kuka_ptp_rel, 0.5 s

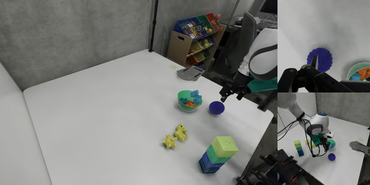R joints 0 13 -11 -140 4 153 4, 478 -99 194, 0 -1 -100, 31 95 -1, 88. Camera 281 543 655, 65 -38 -67, -47 -88 4

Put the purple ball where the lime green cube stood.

PTP_REL {A1 -4.58, A2 8.86, A3 1.15, A4 7.62, A5 2.11, A6 1.48, A7 -5.57}
